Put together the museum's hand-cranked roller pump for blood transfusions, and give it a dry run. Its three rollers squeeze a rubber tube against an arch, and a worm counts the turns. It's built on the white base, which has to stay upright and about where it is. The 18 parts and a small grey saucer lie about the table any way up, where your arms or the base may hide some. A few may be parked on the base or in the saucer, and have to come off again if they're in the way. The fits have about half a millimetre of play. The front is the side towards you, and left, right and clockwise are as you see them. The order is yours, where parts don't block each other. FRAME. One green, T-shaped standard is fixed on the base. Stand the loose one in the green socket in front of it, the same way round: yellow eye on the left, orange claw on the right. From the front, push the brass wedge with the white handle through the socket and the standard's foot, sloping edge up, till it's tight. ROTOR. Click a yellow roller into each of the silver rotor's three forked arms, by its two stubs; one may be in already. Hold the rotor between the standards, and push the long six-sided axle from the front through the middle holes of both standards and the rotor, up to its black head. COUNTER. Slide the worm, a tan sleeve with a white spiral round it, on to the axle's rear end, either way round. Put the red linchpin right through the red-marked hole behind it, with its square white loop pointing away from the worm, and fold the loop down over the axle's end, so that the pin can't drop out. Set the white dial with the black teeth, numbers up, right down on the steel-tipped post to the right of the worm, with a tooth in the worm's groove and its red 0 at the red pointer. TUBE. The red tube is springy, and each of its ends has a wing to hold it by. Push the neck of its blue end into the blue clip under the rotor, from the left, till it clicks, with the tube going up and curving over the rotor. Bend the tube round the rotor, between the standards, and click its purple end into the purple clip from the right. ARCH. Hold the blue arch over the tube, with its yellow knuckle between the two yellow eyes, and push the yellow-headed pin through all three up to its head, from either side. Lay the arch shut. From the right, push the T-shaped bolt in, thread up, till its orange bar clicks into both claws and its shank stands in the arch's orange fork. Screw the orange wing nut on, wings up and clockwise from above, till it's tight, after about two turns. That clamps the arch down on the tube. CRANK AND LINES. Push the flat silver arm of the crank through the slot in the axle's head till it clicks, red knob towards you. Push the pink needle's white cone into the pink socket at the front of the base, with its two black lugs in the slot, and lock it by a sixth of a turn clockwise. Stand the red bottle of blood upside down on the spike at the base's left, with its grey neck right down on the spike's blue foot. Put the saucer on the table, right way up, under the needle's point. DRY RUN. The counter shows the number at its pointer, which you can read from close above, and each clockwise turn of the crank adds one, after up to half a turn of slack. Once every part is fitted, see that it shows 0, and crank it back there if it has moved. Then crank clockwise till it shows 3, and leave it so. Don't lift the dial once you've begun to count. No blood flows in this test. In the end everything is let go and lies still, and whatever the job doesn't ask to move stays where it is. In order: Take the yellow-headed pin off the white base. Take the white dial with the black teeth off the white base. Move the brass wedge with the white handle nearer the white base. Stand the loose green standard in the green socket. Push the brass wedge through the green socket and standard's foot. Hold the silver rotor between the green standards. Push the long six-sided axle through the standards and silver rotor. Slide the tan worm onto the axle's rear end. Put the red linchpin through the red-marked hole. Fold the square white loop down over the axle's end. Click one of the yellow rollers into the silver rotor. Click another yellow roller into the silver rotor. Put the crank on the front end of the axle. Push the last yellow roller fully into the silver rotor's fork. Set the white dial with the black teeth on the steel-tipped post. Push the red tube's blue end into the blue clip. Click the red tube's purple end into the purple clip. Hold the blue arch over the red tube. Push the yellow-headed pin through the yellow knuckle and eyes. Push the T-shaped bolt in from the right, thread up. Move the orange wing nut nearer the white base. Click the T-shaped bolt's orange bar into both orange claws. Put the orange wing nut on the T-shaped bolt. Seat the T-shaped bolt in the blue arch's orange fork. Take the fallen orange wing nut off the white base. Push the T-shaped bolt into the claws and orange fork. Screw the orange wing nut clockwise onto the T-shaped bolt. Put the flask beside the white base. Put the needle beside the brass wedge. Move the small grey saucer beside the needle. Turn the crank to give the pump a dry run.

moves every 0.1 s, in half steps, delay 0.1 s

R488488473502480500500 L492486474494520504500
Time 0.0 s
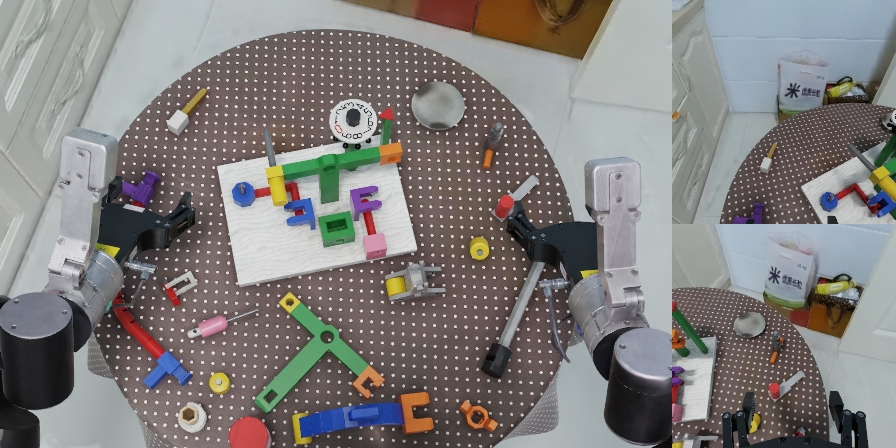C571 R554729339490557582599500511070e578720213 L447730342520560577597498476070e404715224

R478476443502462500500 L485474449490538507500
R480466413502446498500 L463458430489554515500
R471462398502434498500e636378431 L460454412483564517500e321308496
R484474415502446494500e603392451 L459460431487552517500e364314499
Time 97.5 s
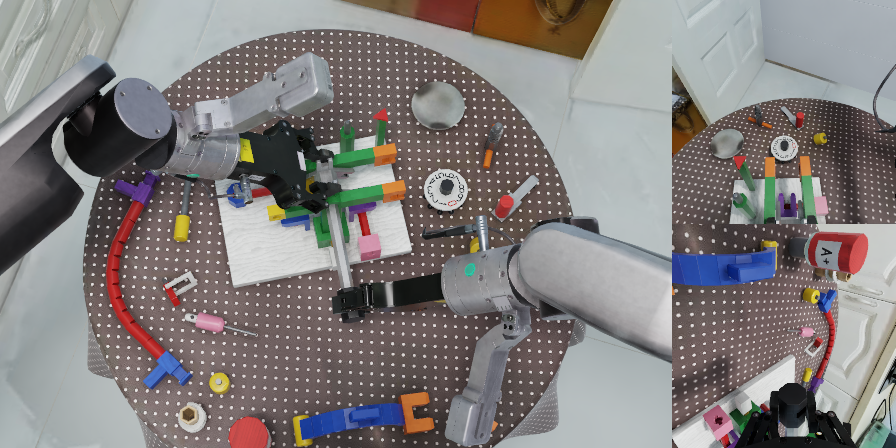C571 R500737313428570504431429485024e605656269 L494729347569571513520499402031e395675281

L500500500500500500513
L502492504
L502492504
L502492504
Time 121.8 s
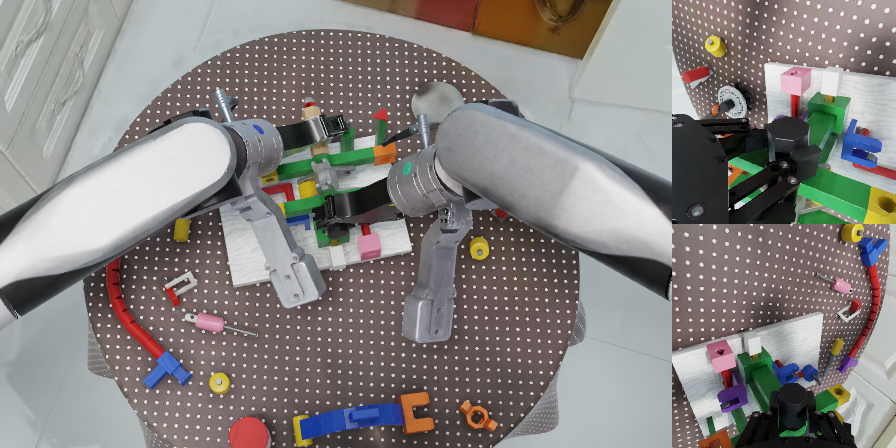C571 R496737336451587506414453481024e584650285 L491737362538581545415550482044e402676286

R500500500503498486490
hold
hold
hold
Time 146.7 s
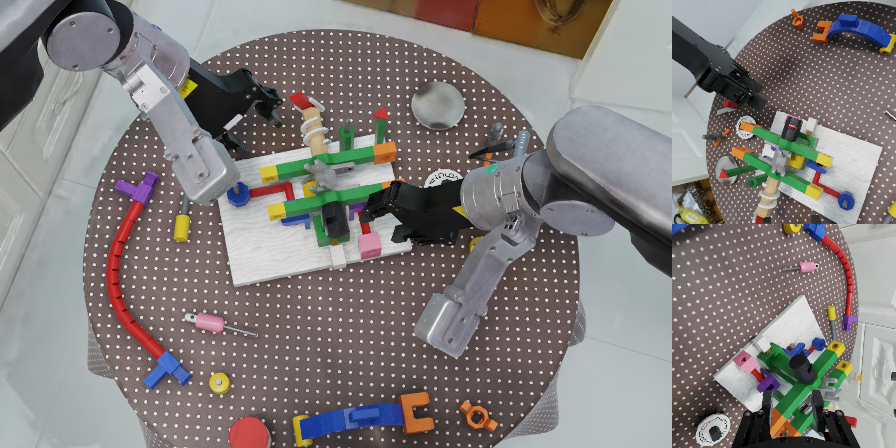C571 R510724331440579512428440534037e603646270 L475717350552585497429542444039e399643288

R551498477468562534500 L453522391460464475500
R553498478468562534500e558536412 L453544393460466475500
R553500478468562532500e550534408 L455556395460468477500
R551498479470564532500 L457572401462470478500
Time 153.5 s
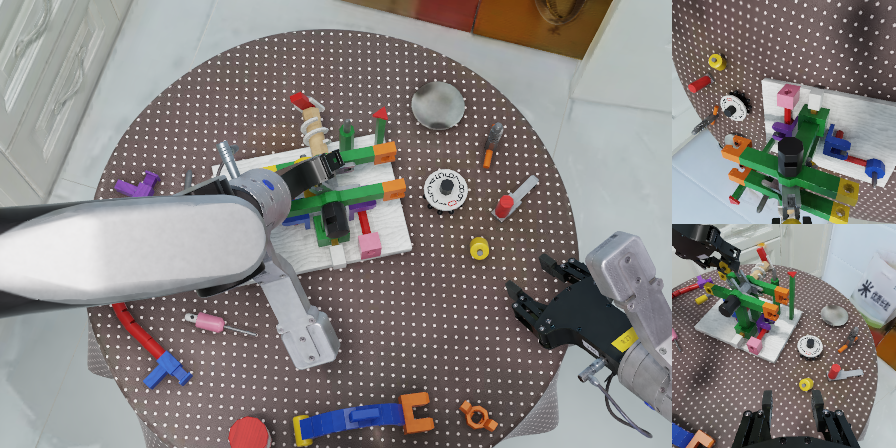C571 R545721317448554566579500562037e623654214 L489726347526580554412542479022e402643290

hold
L502502498498502502490
L502504498
hold
hold
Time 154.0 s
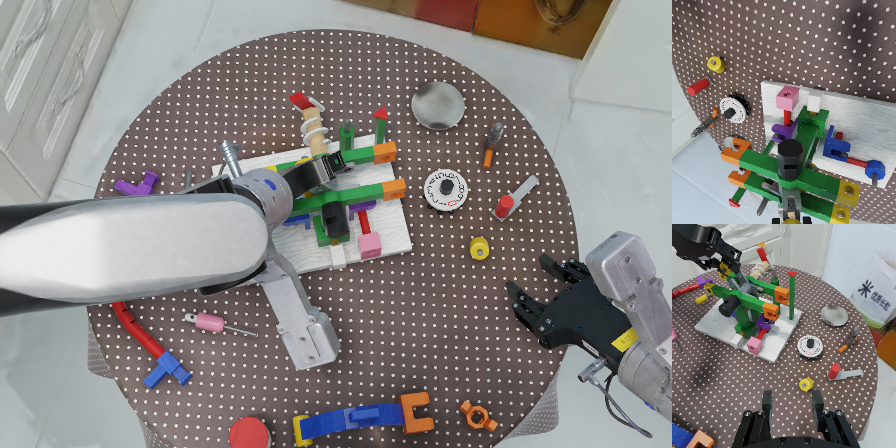C571 R545721317448554566579500562037e623654214 L489726347526581553411541480022e403643290

L502504498
L502506500
L502508500
L504508502
L504508500
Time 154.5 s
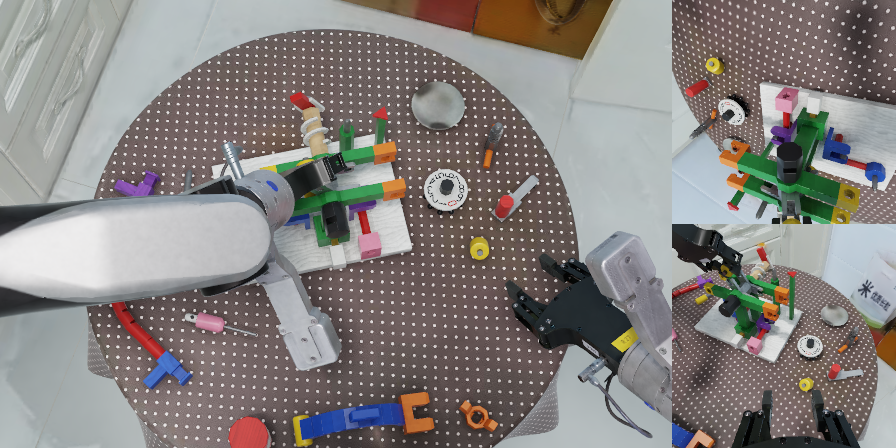C571 R545721317448554566579500562037e623654214 L489727347525581553411541480022e403643290

L504506502
L504510502
L506514502
L506512500
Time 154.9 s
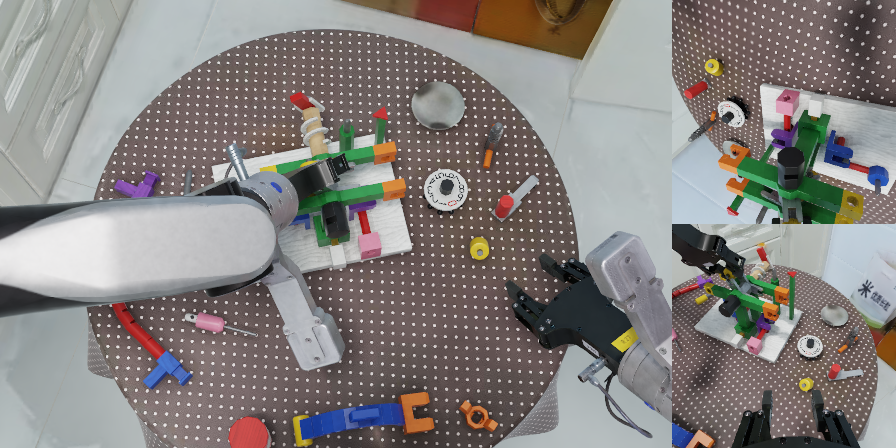C571 R545721317448554566579500562037e623654214 L490728348525581553411541480022e404644291

L506512502
L506512502
L504514500
L502510500
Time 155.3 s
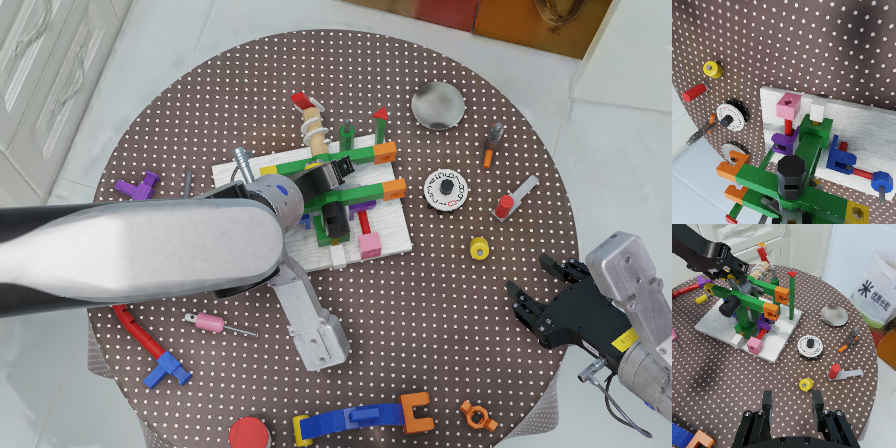C571 R545721317448554566579500562037e623654214 L491731348525581553411541480022e406645292

L502504500
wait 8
L494504498
L490506499
L490506497
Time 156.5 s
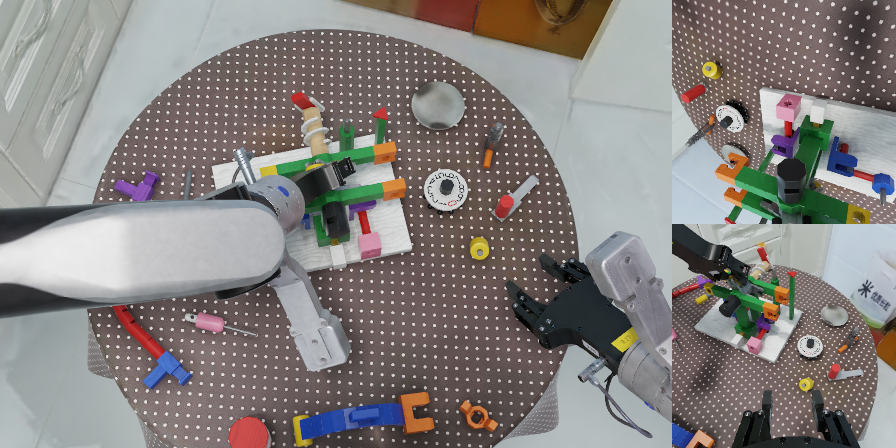C571 R545721317448554566579500562037e623654214 L491732348526581553411541480022e406646292

L492506499
L496504498
hold
hold
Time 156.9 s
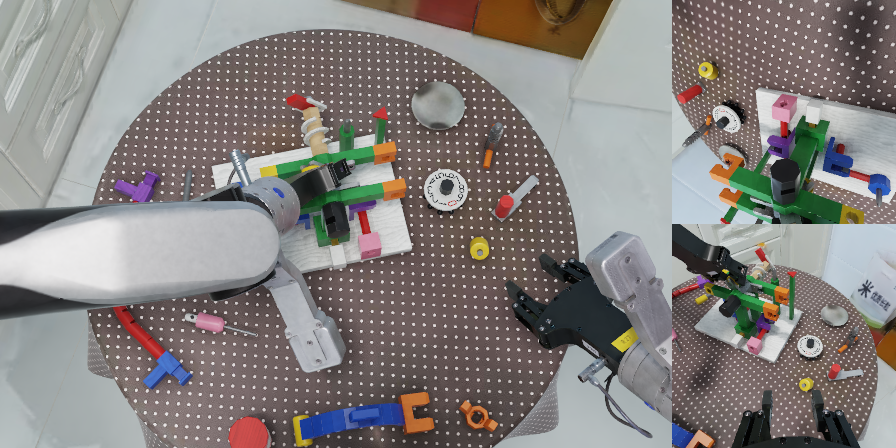C571 R545721317448554566579500562037e623654214 L490732348526581553411541480022e405646292

hold
L498502500500500500515
L498502500500500500515
L498500500500500500513
hold
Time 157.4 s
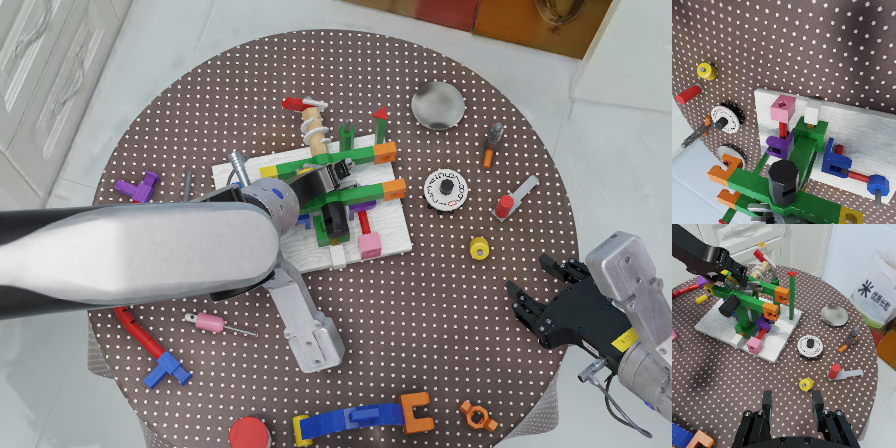C571 R545721317448554566579500562037e623654214 L490733348525581553411541480032e405646292

hold
hold
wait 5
L495482488
L490464477
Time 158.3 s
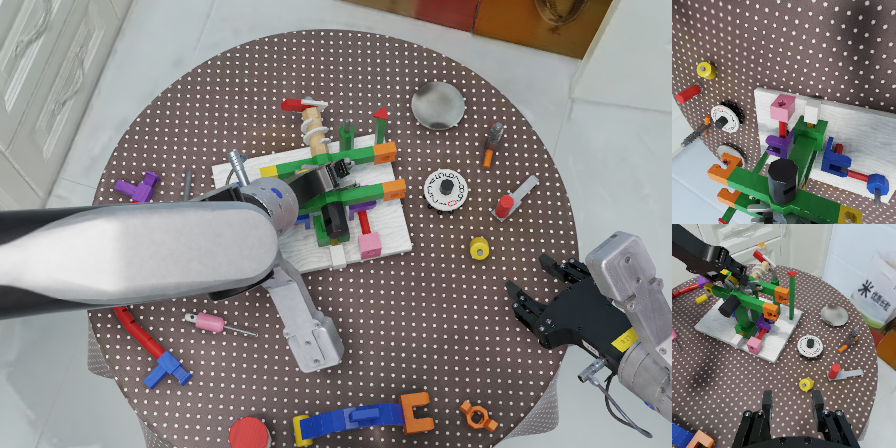C571 R545721317448554566579500562037e623654214 L490732347526581553411541480035e404645291

L486454473
L486452473
L491470485
L498488496
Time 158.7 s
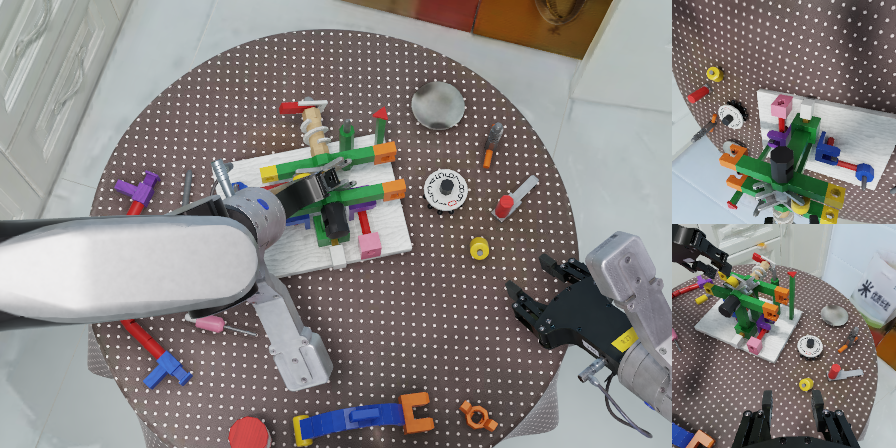C571 R545721317448554566579500562037e623654214 L488724342526581553411541480035e400642289

hold
hold
hold
hold
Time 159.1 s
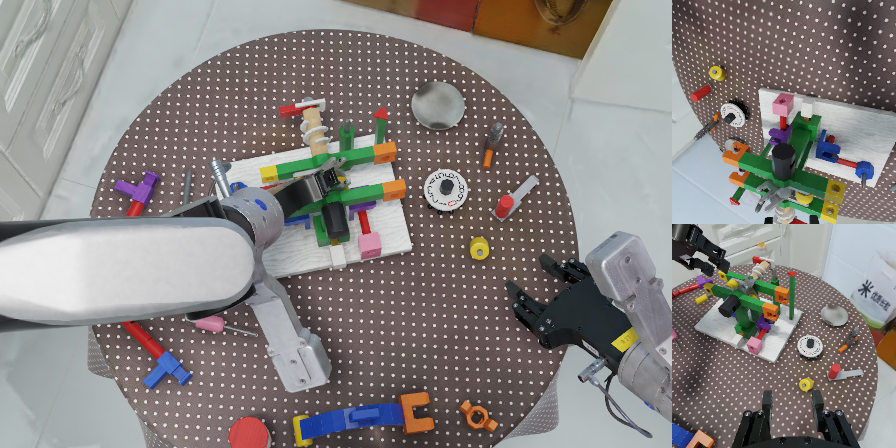C571 R545721317448554566579500562037e623654214 L487723342526581553411541480035e399641288

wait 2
R496508506503482490500 L486500493493486490500
R495516512505466482500 L469498488487472479500
R494522524508450475500 L453500483480458467500
R494526528510440471500 L445500480475450462500
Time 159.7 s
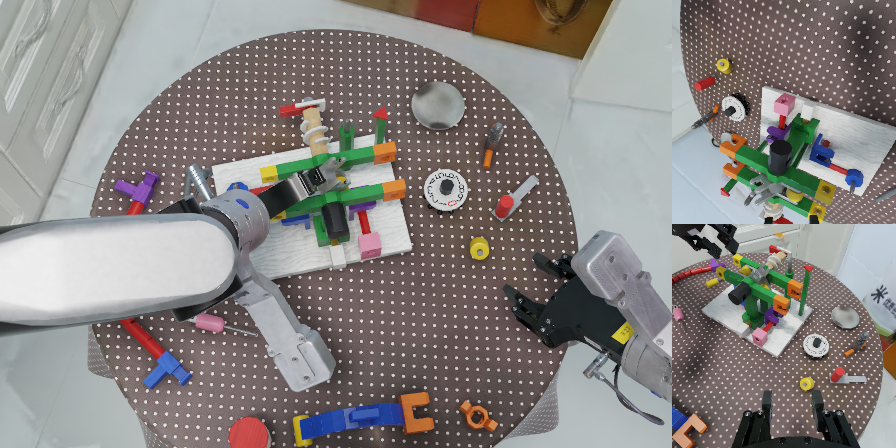C571 R544724318442558557566492575037e623654219 L483723340527582551420548465035e394643285

R494526530510438469500 L438500478473446460500
R490526531510438467500 L438500478475446460500
R488524531510436467500 L438500478475448460500
R488524531508436469500 L440500476473448460500
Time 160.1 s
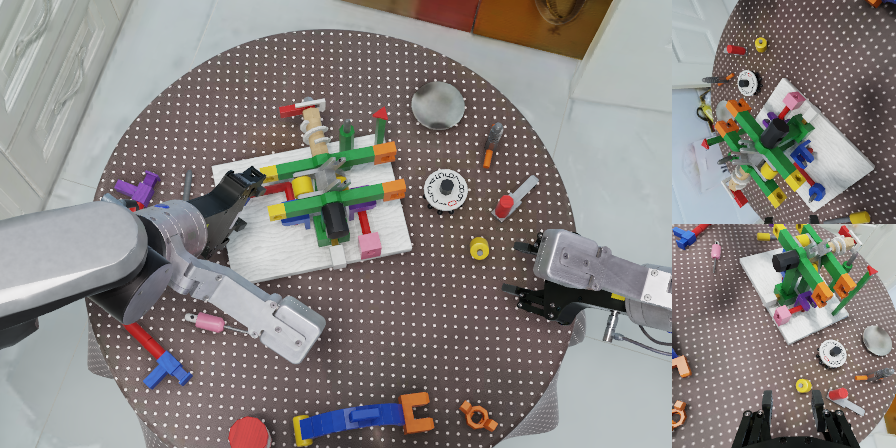C571 R543731322436570532522477595037e621655236 L472723335533582547456557430035e381650273

R490526533508436469500 L439500480475446460500
R490526531510436469500e458510595 L439500480475446462500
R488528529510436469500e452512591 L434502478473446462500
R486530527508436469500 L436500478475446462500
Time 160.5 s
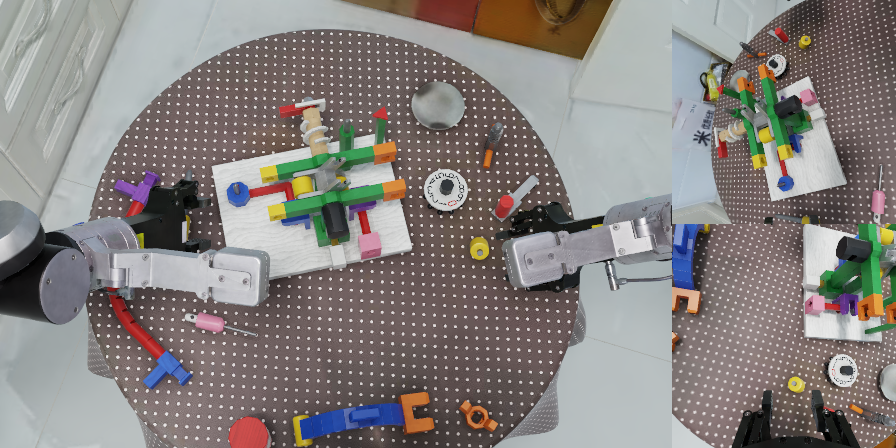C571 R543736328444583508471471591037e614655256 L461722330540580544503547412035e371654257

R486530527508436469500 L435500480475446462500
R486528529508436469500 L436502478475448462500
R488528527508436467500 L435500480475446462500
R486528527508436467500 L434500478473446462500
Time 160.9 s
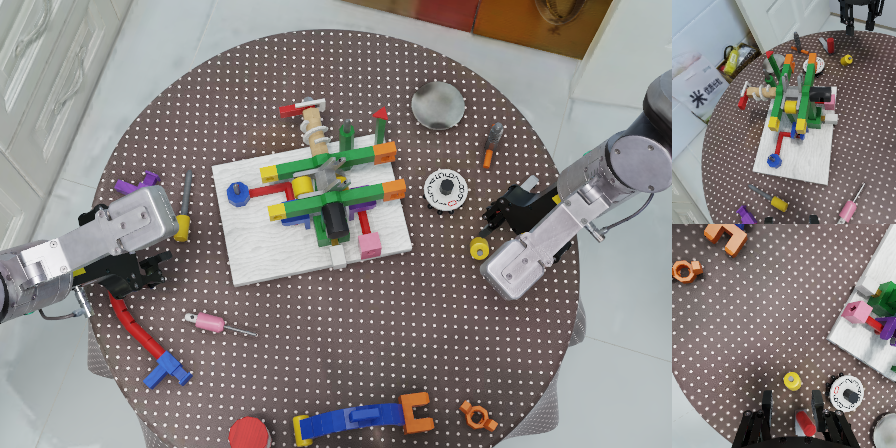C571 R542742332462592493432477570037e603655271 L450722327545577546543526414035e366654242

R486528527508436469500 L447500485480460471500
R488528527508434469500 L459504489487472481500
R489522521506450476500 L480504495493484490500
R489518513505466484500e448486528 L490506499498494498500
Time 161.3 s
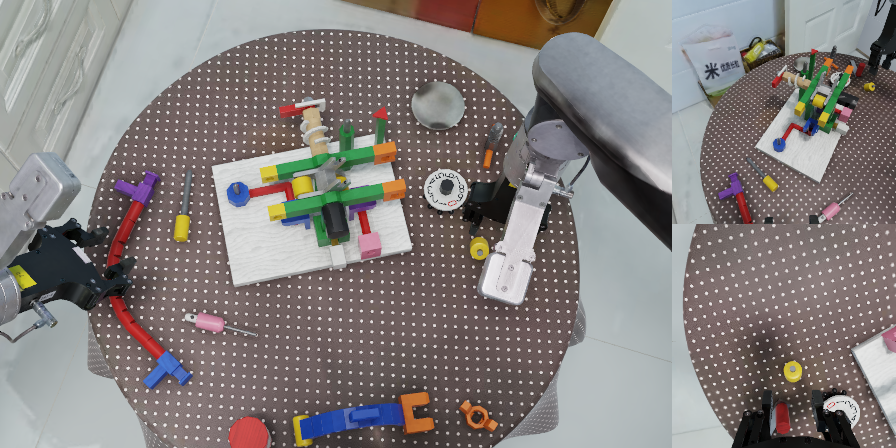C571 R541748337489599487405494529037e587655283 L441721323548573548570501428035e365651230

R494510506501482492500e471484514 L498504498
R498498504502494496500
R498496504
hold
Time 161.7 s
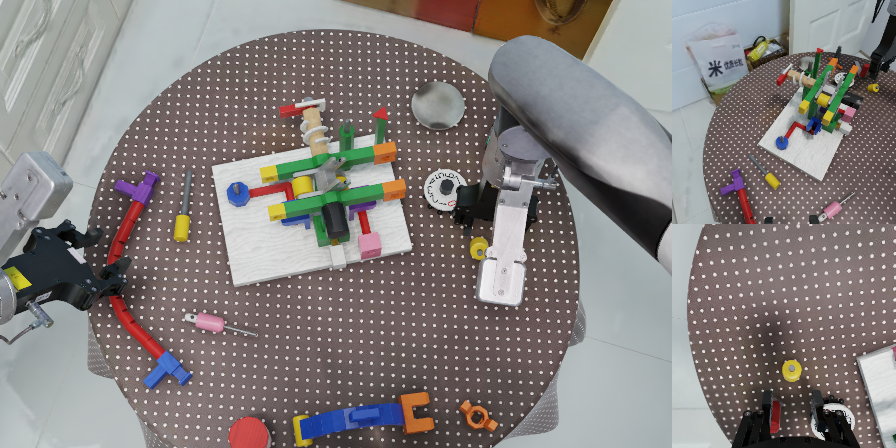C571 R540751339499599488401500515037e581654287 L439721323548573549571500430035e365651229

hold
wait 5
R498522496
R498540494502500500500
R497540488
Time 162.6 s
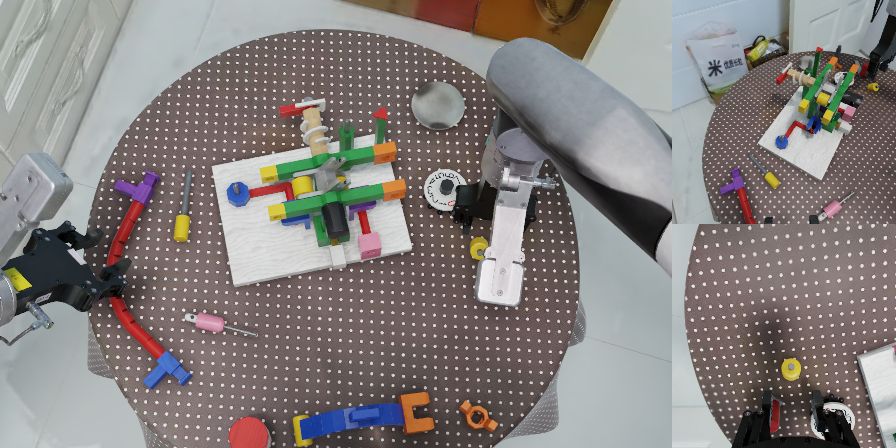C571 R540751339499599489401500515037e581654287 L439722323548573549571500430035e365651229

R497534490
R498530494500498502500
R499528492
R500520494
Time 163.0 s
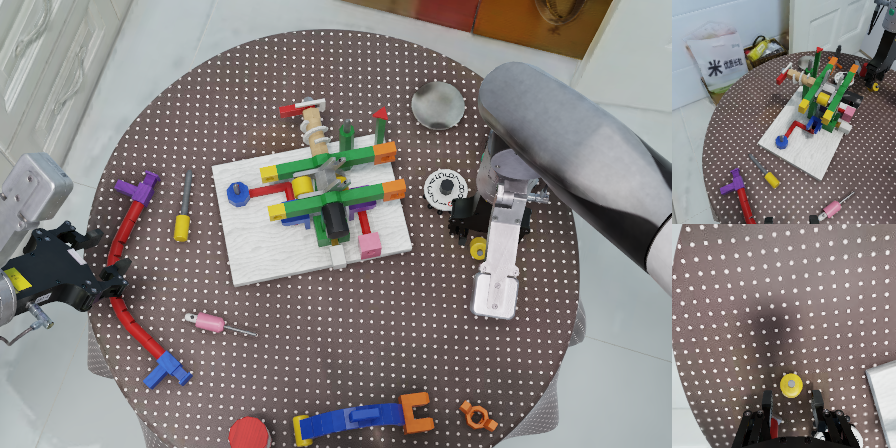C571 R540759338498599490401500514037e580658287 L439722323548573549571500430035e365651229

R500516496
R500516496
R500518496
R500518496
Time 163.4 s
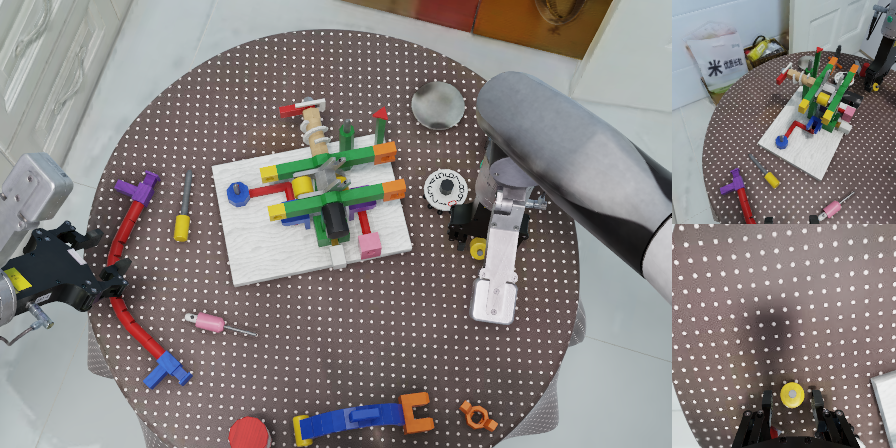C571 R540762338498599490401500514037e580659287 L439722323548573549571500430035e365651229

R498518496
R498512496500500500463
R500506496500500500463
R498502498500500500475
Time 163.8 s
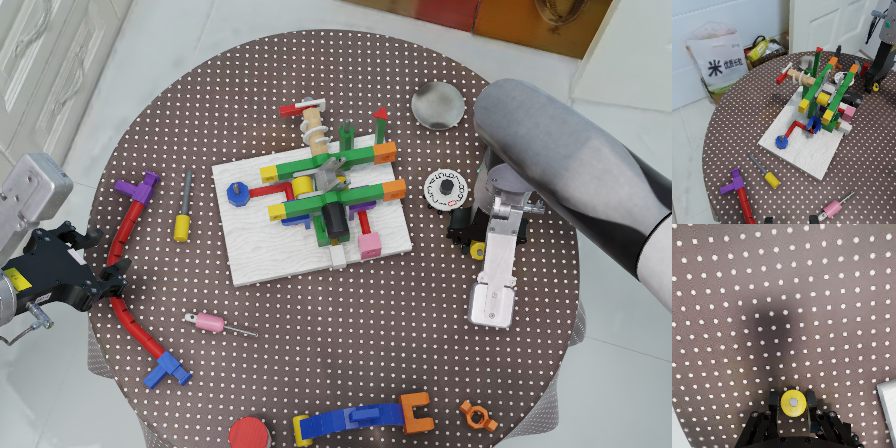C571 R540764337499599490401500514023e579661287 L439722323548573549571500430035e365651229

R500502498500500500480
R500502498500500500480
R500502498500500500480
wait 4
R500478498
R498454498
R489416515521498509490
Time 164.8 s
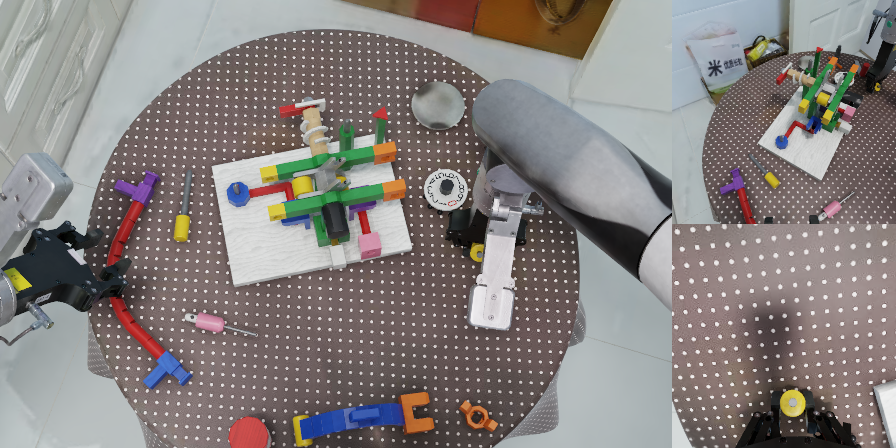C571 R539762337499599489401500514021e581659286 L439722323548573549571500430035e365651229

R478392526537494516490
R464382528547490521490
R452388529554488522490
R427406521552488523490
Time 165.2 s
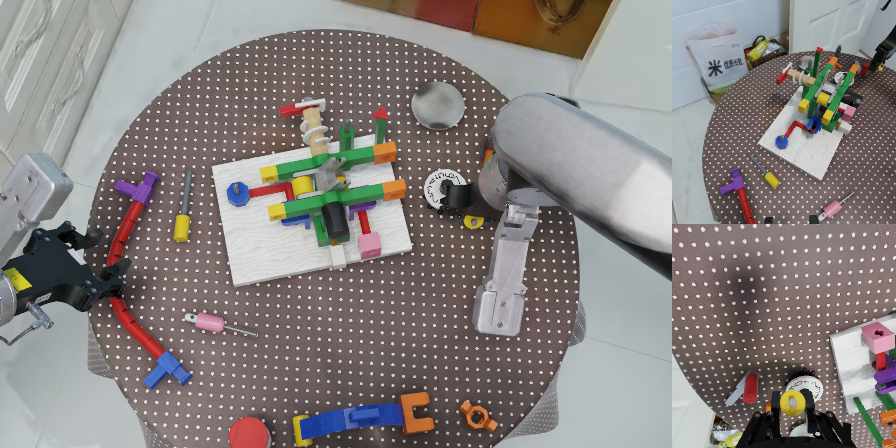C571 R534742342488598517401487507021e593650280 L439722323548573549571500430035e365651229

R409422516549490521490
R391436511547488521490e511520491
R387444512547488521490e498532504
R397472515542488521490
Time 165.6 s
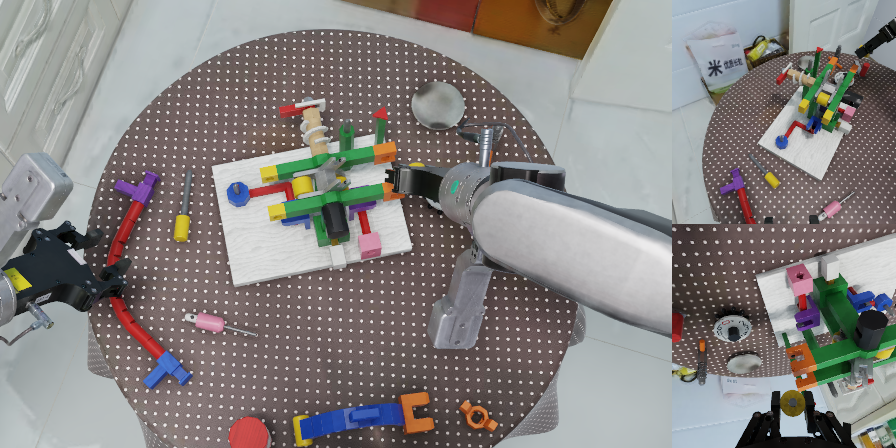C571 R518727347475585547403475494021e599649275 L439722323548573549571500430035e365651229

R407492520537488518490
R447512510521494509490
R476524494
R494514496
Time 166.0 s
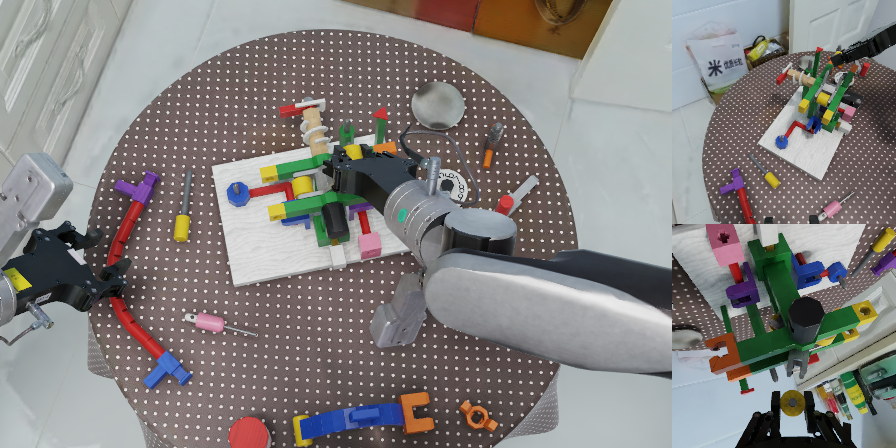C571 R501723351462566565408467480021e595655278 L439722323548573549571500430035e365651229

R496504498
hold
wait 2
R498502498498500498490
R498502496
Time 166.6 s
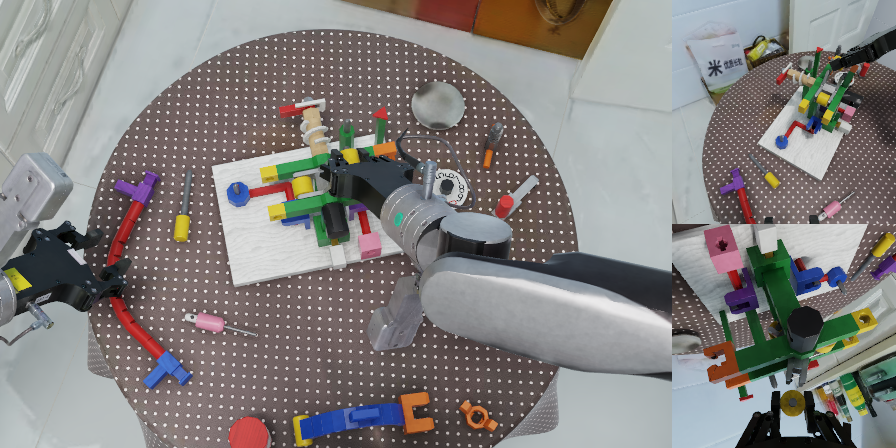C571 R500725350462567564408467480021e594656279 L439722323548573549571500430035e365651229

hold
hold
R498500500
R496504500
R496506500
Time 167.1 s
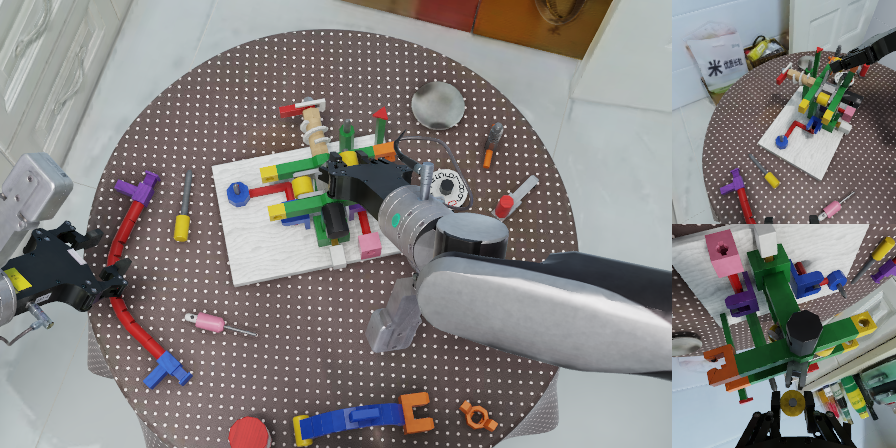C571 R499726350463567564408468480021e594656279 L439722323548573549571500430035e365651229

R496508500
R496510498
R498510498
R496512498
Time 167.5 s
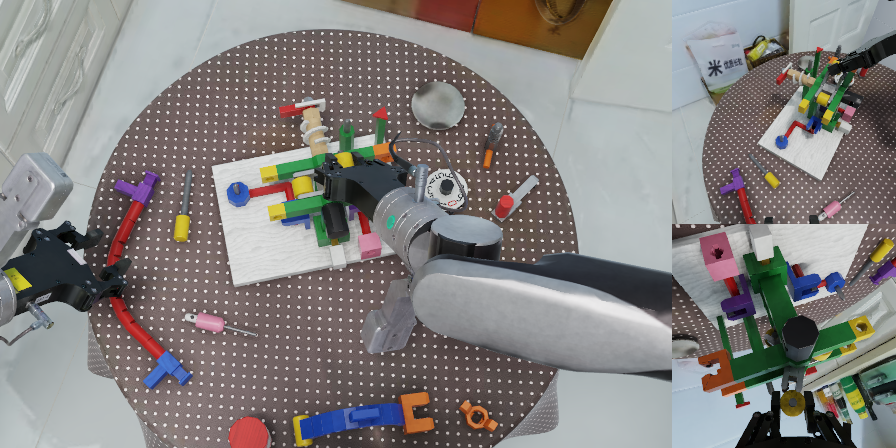C571 R498727350462567564408468480021e593657280 L439722323548573549571500430035e365651229

R494514498
R496514498
R496514498
R494514498
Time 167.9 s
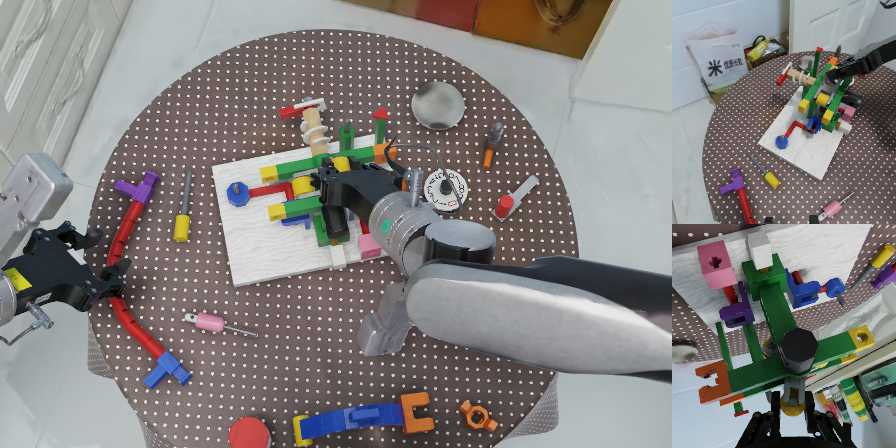C571 R497729350463567564408468480021e592658280 L439722323548573549571500430035e365651229

R496516498
R498512500
R500506500
R500506500
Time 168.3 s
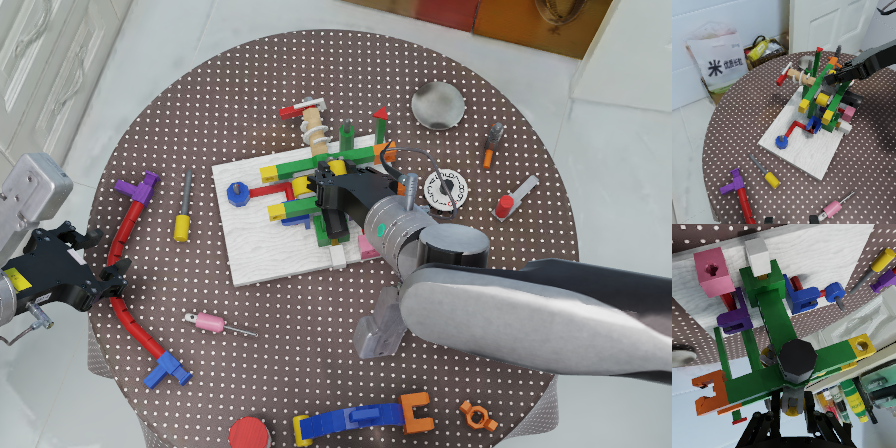C571 R496731349463567564408468480021e591659281 L439722323548573549571500430035e365651229

R500506500
R500504500
R500504500
R500506500
R500506500
R500506500
R500506500
R500500500
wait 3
R490500499
R484498495
R480498495502500498490
R488500497
R488502497503498486490
